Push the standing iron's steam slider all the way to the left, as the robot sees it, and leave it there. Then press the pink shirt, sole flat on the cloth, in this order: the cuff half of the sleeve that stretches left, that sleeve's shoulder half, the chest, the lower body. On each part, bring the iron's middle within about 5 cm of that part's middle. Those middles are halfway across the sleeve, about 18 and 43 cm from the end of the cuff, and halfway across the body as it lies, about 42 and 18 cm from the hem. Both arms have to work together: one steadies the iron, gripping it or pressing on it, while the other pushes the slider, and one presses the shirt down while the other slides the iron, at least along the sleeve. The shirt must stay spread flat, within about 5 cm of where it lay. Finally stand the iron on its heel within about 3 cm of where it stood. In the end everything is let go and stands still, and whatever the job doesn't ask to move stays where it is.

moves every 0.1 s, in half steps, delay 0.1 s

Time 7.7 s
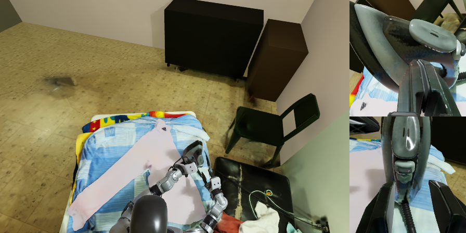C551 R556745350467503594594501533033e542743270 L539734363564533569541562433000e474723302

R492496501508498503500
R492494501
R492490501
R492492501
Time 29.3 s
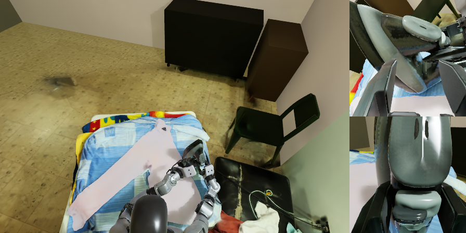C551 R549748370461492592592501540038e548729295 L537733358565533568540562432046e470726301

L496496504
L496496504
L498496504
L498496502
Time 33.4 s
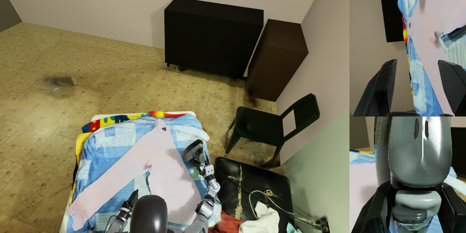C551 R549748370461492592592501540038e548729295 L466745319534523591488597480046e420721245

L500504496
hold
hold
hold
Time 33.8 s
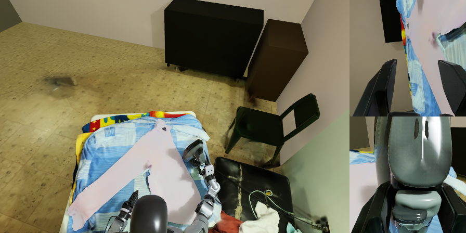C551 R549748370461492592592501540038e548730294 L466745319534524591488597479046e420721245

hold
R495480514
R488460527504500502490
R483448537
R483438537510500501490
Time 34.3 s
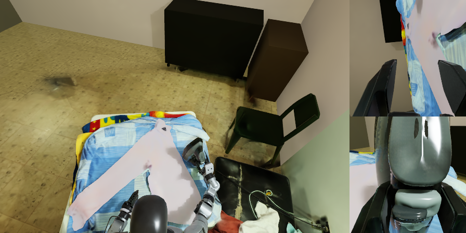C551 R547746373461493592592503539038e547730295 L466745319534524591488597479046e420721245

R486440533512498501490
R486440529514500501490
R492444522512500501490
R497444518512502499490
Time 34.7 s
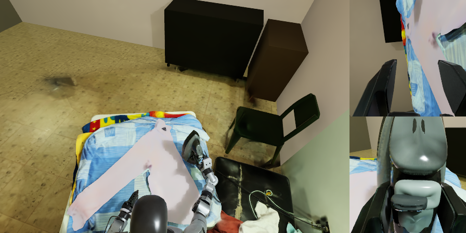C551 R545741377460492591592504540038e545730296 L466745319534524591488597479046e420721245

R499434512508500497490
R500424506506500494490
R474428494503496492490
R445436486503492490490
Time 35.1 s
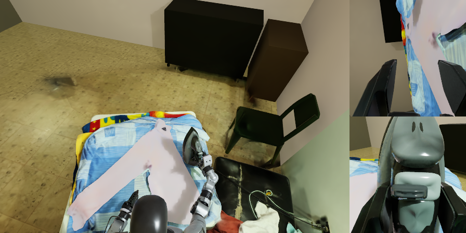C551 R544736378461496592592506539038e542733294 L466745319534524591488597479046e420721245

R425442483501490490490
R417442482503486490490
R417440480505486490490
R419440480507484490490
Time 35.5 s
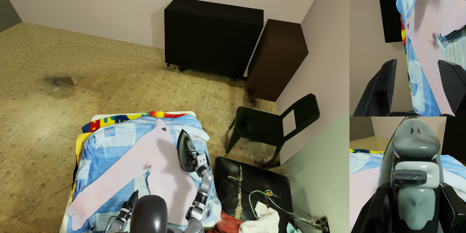C551 R532735374455507589589507544038e537737290 L466745319534524591488597479046e420721245

R415442476509482491490
R412446474509480491490
R412452474507480490490
R410454470507478490490
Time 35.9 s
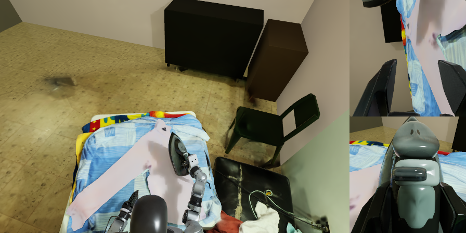C551 R519734369448515584586506551038e533738288 L466745319534524591488597479046e420721245

R410456464509476491490
R412458462509474493490
R411460458506472494490
R413460454506472494490
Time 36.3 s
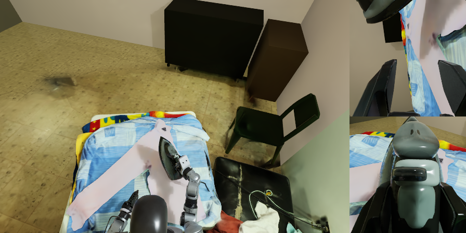C551 R507733363440521577579505561038e530739287 L466745319534524591488597479046e420721245

R415462454506474494490
R415464450507472492490
R415466448507472492490
R418466446505470492490
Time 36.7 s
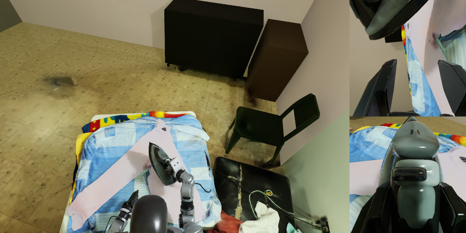C551 R495733355432528567571505570038e528739287 L466745319534524591488597479046e420721245

R420470442503470490490
R420472438501468488490
R432474445503472488490
R440484442501474486490
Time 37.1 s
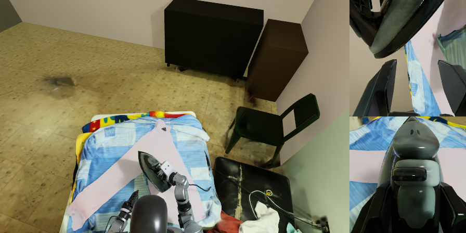C551 R484733346425538554559504580038e528738289 L466745319534524591488597479046e420721245

R444492436499474484490
R456490447501480488490
R468506468497486486490
R483522489495492480490
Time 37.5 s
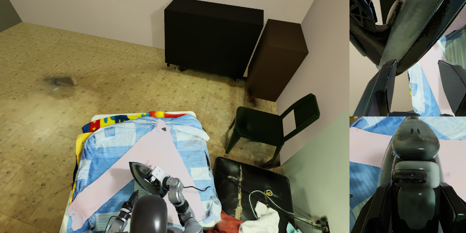C551 R477736336424549542550504586038e528736292 L466745319534524591488597479046e420721245

R488538501492496473490
R488544501490498471490
R476538506488498471490
R469532514488498469490
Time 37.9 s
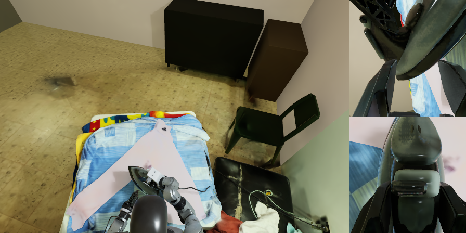C551 R476744336434566536549502587038e526733296 L466745319534524591488597479046e420721245

R464540522486500469490
R463542519486500471490e439470512
R473530512491500481490e452482501
R481524513493500483490
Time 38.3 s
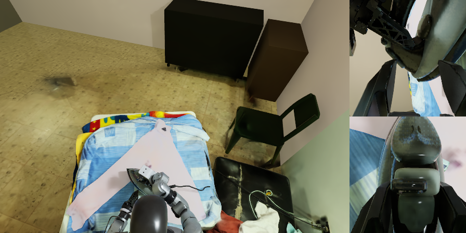C551 R470752339447579530549500587038e518727300 L466745319534524591488597479046e420721245

R479520511493500487490
R477520512493500485490
R481514509495500490490
R483512507496500494490
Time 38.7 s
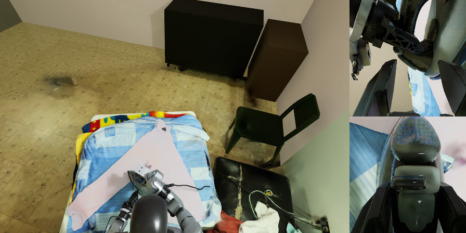C551 R468756341455585525550501587038e513724300 L466745319534524591488597479046e420721245

R484510505498498496490
R484510505498498496490
R484510503496498494490
R484510503496498494490
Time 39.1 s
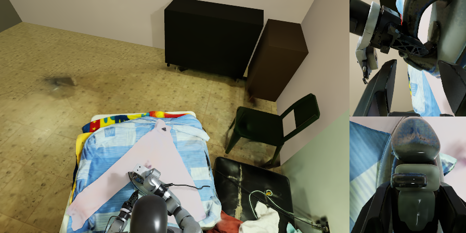C551 R466758342458588524550501587038e510721301 L466745319534524591488597479046e420721245

R484510501
R488508501
R490508497
R492508495
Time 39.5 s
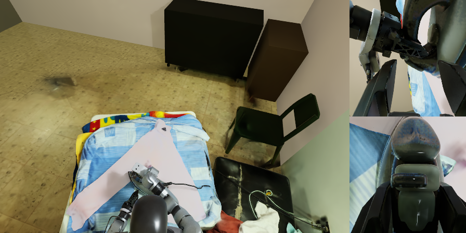C551 R466758343460589523550500587038e508718301 L466745319534524591488597479046e420721245

R492506495
R492506493
R494506494
R494506494
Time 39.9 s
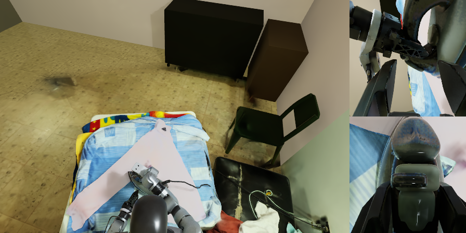C551 R465758343460588523550500587038e507718301 L466745319534524591488597479046e420721245

R494506494
R492506493500498500520
R492506493500498500520
R494506494498498500517
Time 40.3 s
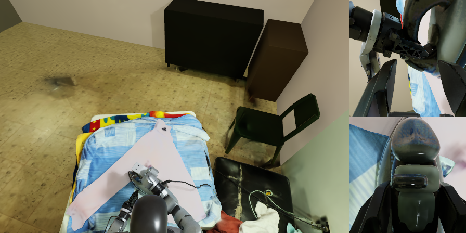C551 R465759343460588524549499587055e507718301 L466745319534524591488597479046e420721245

R496504494
R498502496
hold
hold
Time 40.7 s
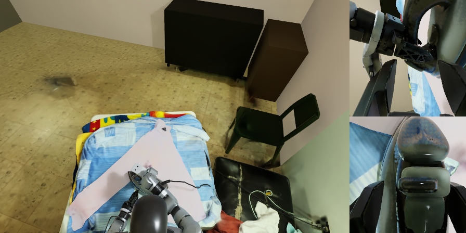C551 R465759343460589523549500587058e508720300 L466745319534524591488597479046e420721245

R502474500507502513500
R504450500514502523500
R500432500520498531500
R498426502524498532500
R498430500524498534500
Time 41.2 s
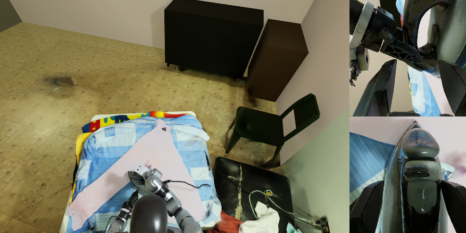C551 R465751342446579529549502587058e512724299 L466745319534524591488597479046e420721245

R500432500522500534500
R504432504522500536500
R511434511522502536500
R525434520522502536500
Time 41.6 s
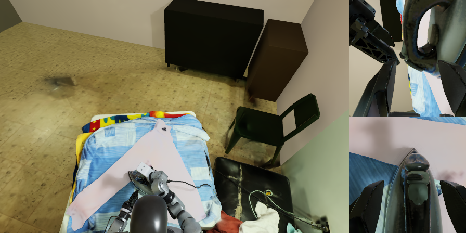C551 R465740342431562537548501587058e517729297 L466745319534524591488597479046e420721245

R536432529522502536500e517518487
R550434536520500535500e521514491
R559436542522500534500
R542456529515500521500
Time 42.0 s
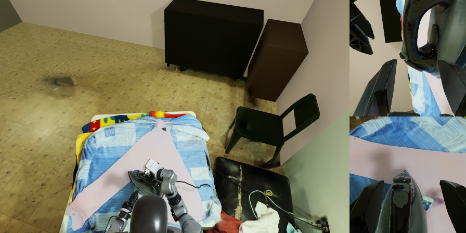C551 R474729348421542545550501587058e520732295 L466745319534524591488597479046e420721245

R517478511507500511500
R502494500
hold
hold
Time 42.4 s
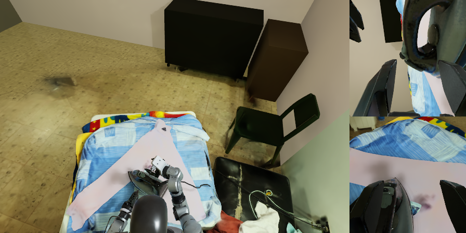C551 R476726350420537547550500587058e522732295 L466745319534524591488597479046e420722245

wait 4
R512502497500498502460 L505500512
R523502494502498502460 L508502523
R529500490502498504460 L512504529
R531498490502500504476 L512510527
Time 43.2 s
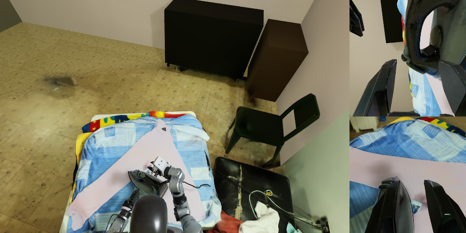C551 R479727349419536546549500587008e524734294 L467745322534524591489597479046e421724247

R531496490502500504492 L512510529
R531498490 L512510529
R527498492 L508508525
R529498492502500502500e532506494 L508508525
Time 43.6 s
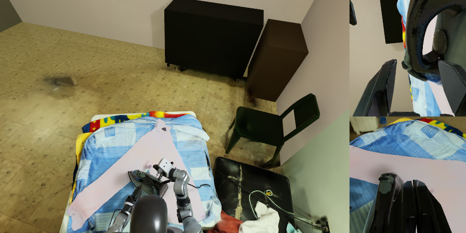C551 R485726347418534546549501587000e527735293 L470746327534524591488597479046e423730251

R531498492e537506493 L510508527e519528517
R531500490502500504500 L512508531e521530521
R529500490 L512508531
R533500492502500504500 L510506533
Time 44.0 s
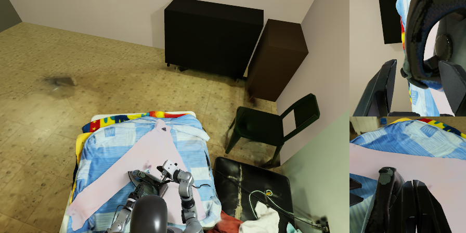C551 R490727345418532547549501587000e532737291 L472747332534524591489597479046e425734255

R533498492504500504500 L512508531
R529498492 L510506527
R529498492e535502488 L508508527
R533500492502500502500e539500489 L510510529
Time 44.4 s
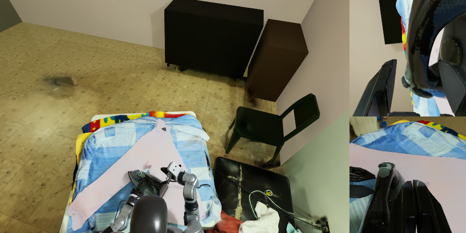C551 R495726344417530547549500587000e536738289 L474748336534524591488597479046e428737260

R533500490 L512510531
R531498492502500506500 L512512531
R535498492 L512512531
R537500493502502504500 L512510533
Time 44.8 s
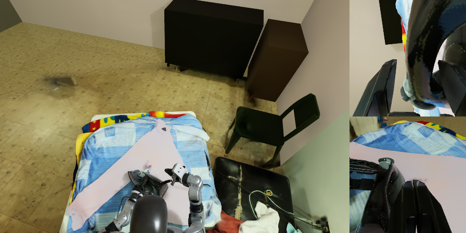C551 R500727342416528547549501587000e541738286 L476750341534524591487597479046e430738264

R532498494e531498484 L510508529
R530498494e535498482 L507504517
R531500492502500504500 L503502508
R533500492 L504496506
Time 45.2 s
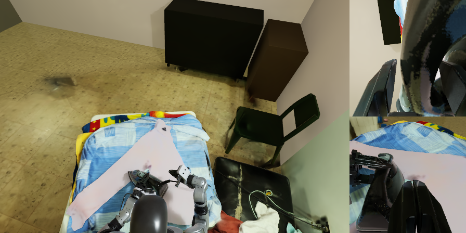C551 R505727340416527547549501587000e545738284 L477751344534525591487597478046e432739267

R537500493 L502494506
R539500493502502502500 L504492506
R537502493e530496478 L502494506
R534502494500502504500e532494478 L502496504
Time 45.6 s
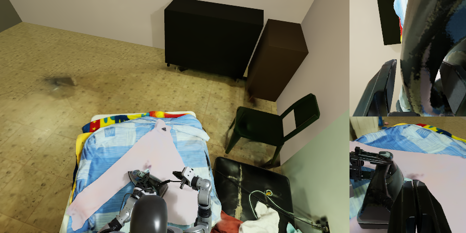C551 R511727338415525547549500587000e548738281 L477751345534525591487597478046e432739267

R522500498
R520500499 L500496502500498500460
R524502500 L498498502500498500460
R526504498500504502500 L500498500500500500467
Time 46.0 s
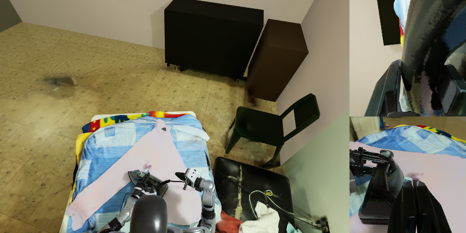C551 R514727338415523547548500588000e551737278 L477751345534525590487597478034e432740267

R524502498e523492484 L500498500500500500467
R524502498e525490482 L500498500500500500467
R520502497
R518502499500502504500
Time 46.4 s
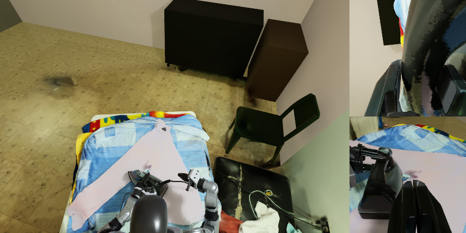C551 R516727336414522547548500588000e554737276 L477751345534525590487597478034e432740267

R522502500
R522500500
R518502499
R518502499e519490489
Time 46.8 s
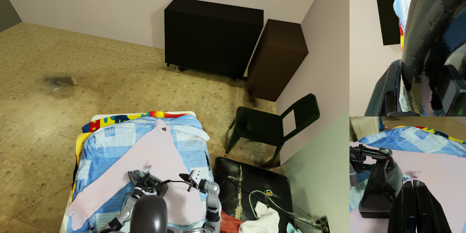C551 R518727336414521547549500587000e555736275 L477751345534526590488597477034e432740267

R518502499e521490487
R516502499
R514502499500502502500
R518504501
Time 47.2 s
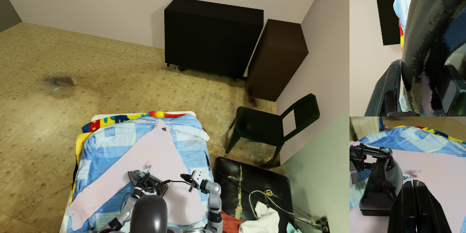C551 R519727336414521547548500588000e557735274 L477751345534526590488597477034e432740267

R520502501
R520502499
R520502499
R518502499500502502500e517490487
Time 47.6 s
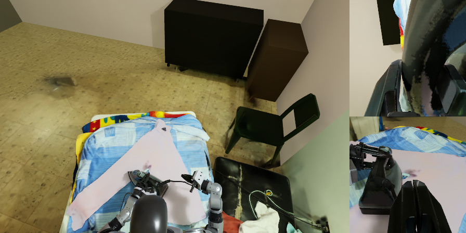C551 R521727335414520547548500588000e557735273 L477751345534526590488597477034e432740267

R516500501e517490489
R512500501
R508502503
R510502503
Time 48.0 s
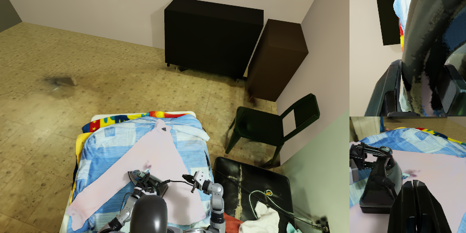C551 R522727335414519547548500588000e559734272 L477751345534526590488597477034e432740267

R510504503
R510504503
R508502503
R506500500
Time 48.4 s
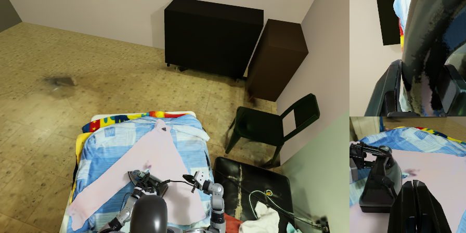C551 R522727335414520547548501588000e559734272 L477751345534526590488597477034e432740267

R504498500
hold
hold
hold
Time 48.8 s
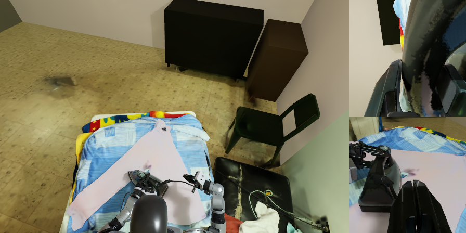C551 R523727335415520548549501587000e559734272 L477751345534526590488597477034e432739267

hold
L498488500502500498490
L496476498502500494490
L494464498505500492490
L498466502507500492490
L498456506510500495490
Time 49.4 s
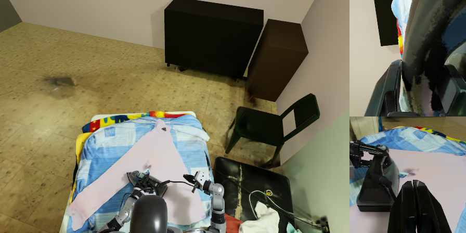C551 R523727335414520548549501587000e559734272 L476751343535529589488596474034e431739266

L499444508510500495490
L497436508512500495490
L499446508513498493490
R500508500498500498500 L489454509513492493490
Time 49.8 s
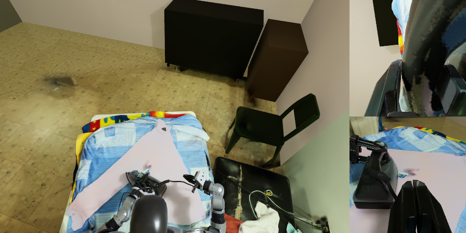C551 R523727335414520548549501587000e560734271 L475747343535529589488596474034e429738266

R500516500e509494493 L477462508512486495490
R500524500496500494500e509496491 L467464508512482495490
R498528500496500496500 L465464508514480497490
R498524500496500496500 L470464506514482497490
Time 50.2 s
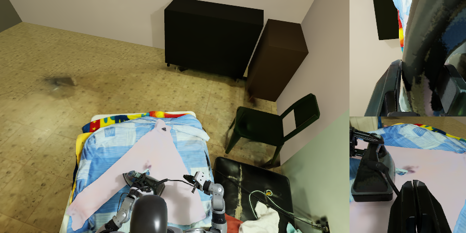C551 R523729335415522548549500587000e560733271 L471746343528530591490596472034e429738265

R500528500496500496500 L468464506514480497490
R500530500494500496500 L465464508514480497490
R502530500494500494500 L463466507514478497490
R500530498494500494500 L461464507514478499490
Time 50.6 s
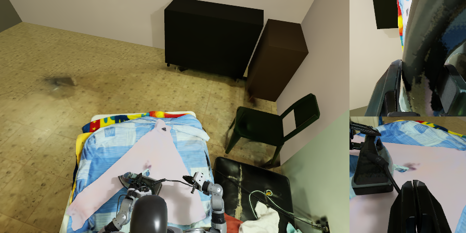C551 R522732335415524547548500587000e560734270 L466746342518530594493596471034e430738263

R500530498494500496500 L462464505514480499490
R502530498496502496500 L459464507514480499490
R500530500496502496500 L457464507516478499490
R500530500496500494500 L453464507516476499490
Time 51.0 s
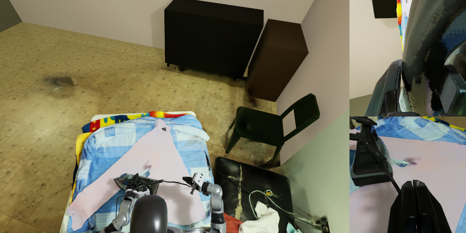C551 R523736335416527547549500587000e560734270 L462746342510531595495595470034e430739261

R500530500494500494500 L449464507516474499490
R500528498494500496500 L445462508516472499490
R500528498496500496500 L451464507516476501490
R500530498496500496500 L464470501514482501490
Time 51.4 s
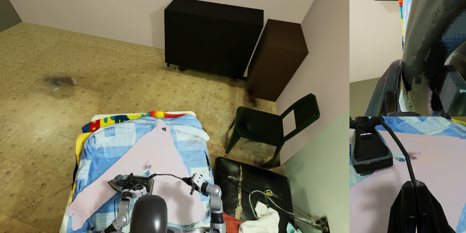C551 R523740335417530546549500587000e560734269 L454744342497529596499596471034e431739260

R500530498496500494500 L462472501514480501490
R500530498494500494500 L458468503514478501490
R500530498494500496500 L460468503514480503490
R500530498494502496500 L458472501514478503490
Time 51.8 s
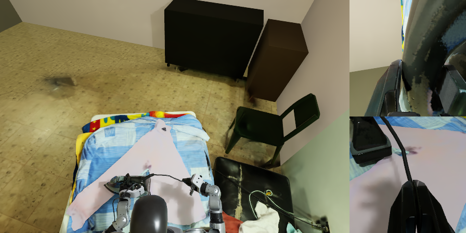C551 R523744335417533546549500587000e559735269 L448744341488530595502596470034e432740260

R500530498496502496500 L456470501514478503490
R500530498496500494500 L454472501514478503490
R500530498496500494500 L454474501512478505490
R498530498494500494500 L456474501512478505490
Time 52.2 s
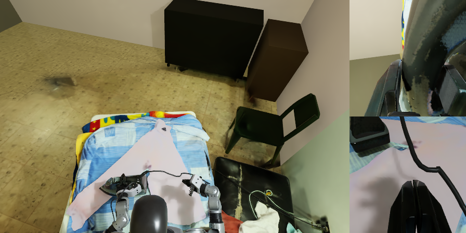C551 R523747335419536546549500587000e559735269 L442744340477529593505596472034e432740259

R498520498 L470474502512486505490
R498522496 L468472504514486505490
R498522498496500498500 L466470504514484505490
R498526498496500496500 L456472501514480505490
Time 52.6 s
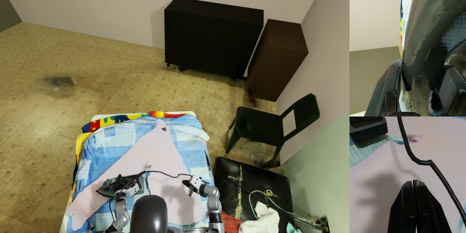C551 R523750335419538545549500587000e558735269 L438745340471530591507596471034e433741259

R500528498496500494500 L454472501514478505490
R498528498496500494500 L454472501514478505490
R498522498 L464472501514482505490
R498522498 L464470501514482507490
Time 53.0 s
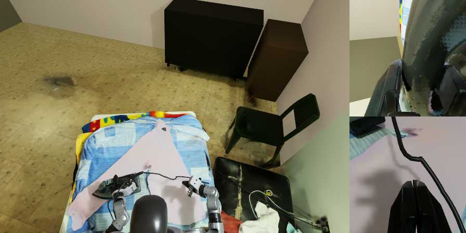C551 R523754335421542545550500587000e558735269 L432745339462530587510595472034e433741260

R498522498496498496500 L460468501514482507490
R498526498 L454470501514478507490
R498526498496498496500 L450470499514478507490
R498526498496500496500 L452472501513478509490
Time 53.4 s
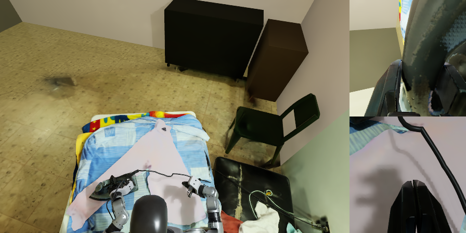C551 R523757335421543544549500587000e558736269 L427745338454530583513595473034e434741260

R496520498 L466472502511484509490
R496520498498500496500 L466472502511484509490
R496522498496498496500 L462472499512484507490
R496526498496498494500 L456472499514480507490
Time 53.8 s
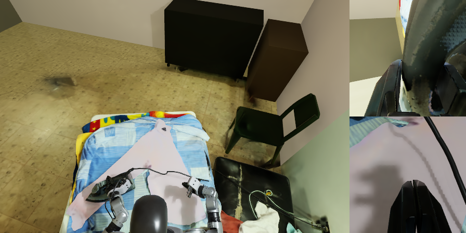C551 R523760335423545544550500587000e557736269 L422746338447530579514595473034e434742261

R496526496496500494500 L454474499512480507490
R498526496 L456476499511480509490
R498522496 L462474499511482509490
R498524496496498496500 L460472497511482509490
